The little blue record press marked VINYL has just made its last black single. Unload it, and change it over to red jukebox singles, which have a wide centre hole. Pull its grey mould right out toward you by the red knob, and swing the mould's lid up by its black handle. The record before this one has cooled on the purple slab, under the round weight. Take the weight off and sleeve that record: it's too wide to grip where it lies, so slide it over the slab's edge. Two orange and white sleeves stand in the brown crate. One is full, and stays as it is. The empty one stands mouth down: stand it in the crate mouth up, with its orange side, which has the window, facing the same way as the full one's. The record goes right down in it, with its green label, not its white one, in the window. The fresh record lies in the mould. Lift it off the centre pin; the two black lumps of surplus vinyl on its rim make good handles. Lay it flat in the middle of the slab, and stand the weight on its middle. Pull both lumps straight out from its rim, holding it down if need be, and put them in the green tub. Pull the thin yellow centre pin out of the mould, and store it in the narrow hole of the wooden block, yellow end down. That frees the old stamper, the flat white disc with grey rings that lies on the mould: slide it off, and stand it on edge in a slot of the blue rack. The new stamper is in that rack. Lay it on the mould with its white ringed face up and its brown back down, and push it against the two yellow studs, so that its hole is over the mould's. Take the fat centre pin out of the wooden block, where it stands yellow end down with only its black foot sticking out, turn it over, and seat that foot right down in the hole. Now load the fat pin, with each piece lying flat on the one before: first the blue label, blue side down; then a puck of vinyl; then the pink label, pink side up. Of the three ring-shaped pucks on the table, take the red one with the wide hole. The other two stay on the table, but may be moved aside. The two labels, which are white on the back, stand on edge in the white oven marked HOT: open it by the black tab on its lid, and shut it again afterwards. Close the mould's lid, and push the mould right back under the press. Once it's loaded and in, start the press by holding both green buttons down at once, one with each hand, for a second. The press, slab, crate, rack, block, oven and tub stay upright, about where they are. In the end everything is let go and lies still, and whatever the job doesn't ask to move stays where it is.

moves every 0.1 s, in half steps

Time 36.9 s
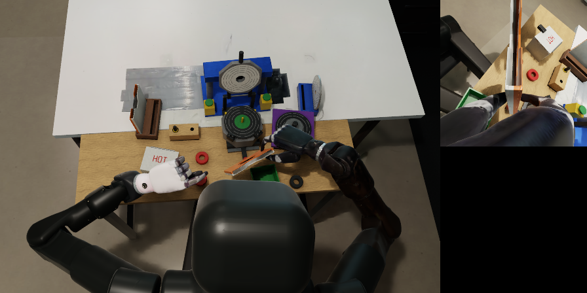C566 R535746352431571486449466579012e612748303 L493736332585530544547420464023e396742293

L504498496553498511500
L508498496553500511500e503490514
L512498493553502511500
L514498493553502511500
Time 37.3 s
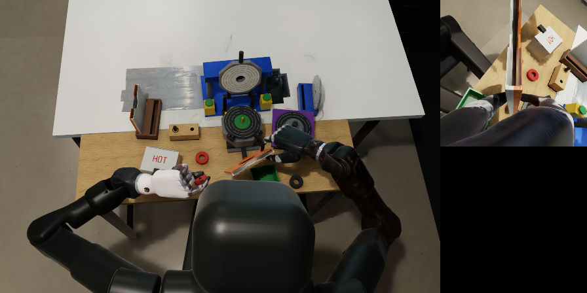C566 R535746352431571486449466579012e612748303 L494738331582519553554444437023e397741295

L516498493553502511500
L522496495553504513500
L524494495553504513500
L526492495555506511500
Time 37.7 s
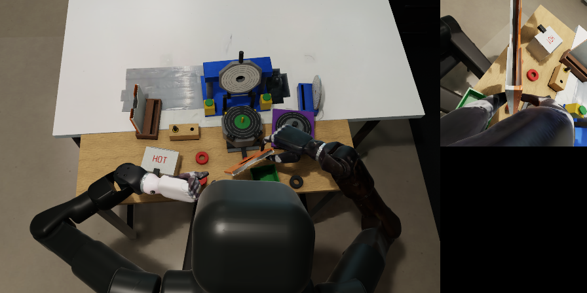C566 R535746352431571486449466579012e612748303 L498740331582508557557478421023e398740299

L528492495553506513500
L532492494553504515500
L534492494553504515500
L538496494553506515500
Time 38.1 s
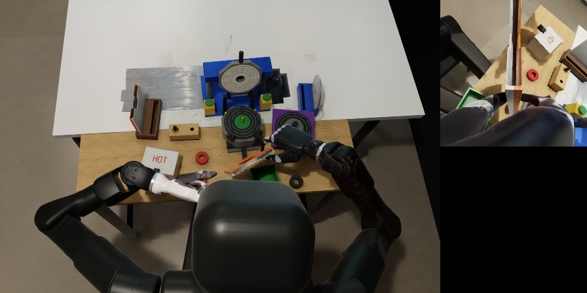C566 R535746352431571486449466579012e612748303 L502740331583497556556511418023e401739304

L540498496551506517500
L526494495529504510500
L512490495508504502500
L502496498
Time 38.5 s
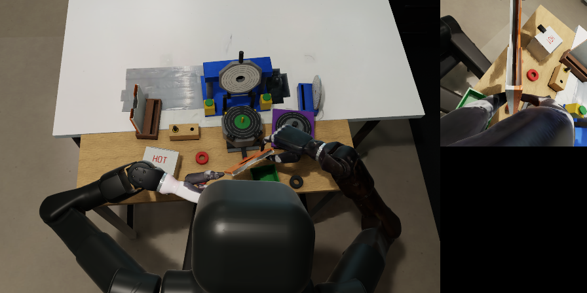C566 R535746352431571486449466579012e612748303 L507740331584492553553534422023e404738309

hold
hold
L511504513502506496500
L519506527504510494500
L528504531504506496500
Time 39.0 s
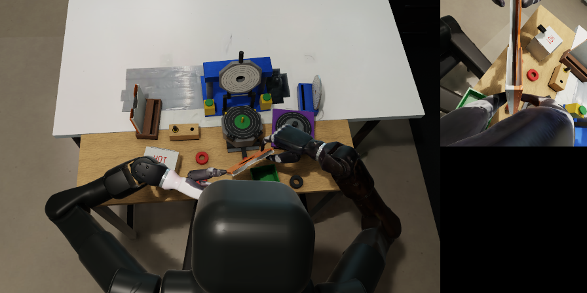C566 R535746352431571486449466579012e612748303 L509741334586489550550533420023e406739311

L531498522
L521494509
L510496503
hold
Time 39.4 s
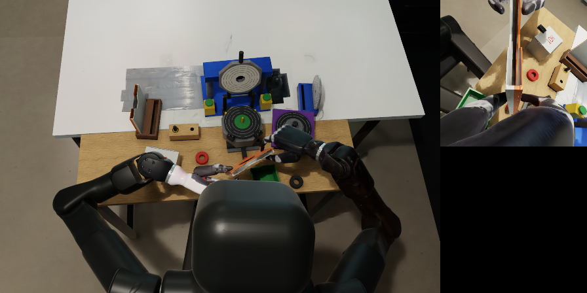C566 R535746352431571486449466579012e612748303 L513740336587488548549534420023e410740314

hold
hold
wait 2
L500502500500500500474
L500502500500500500474
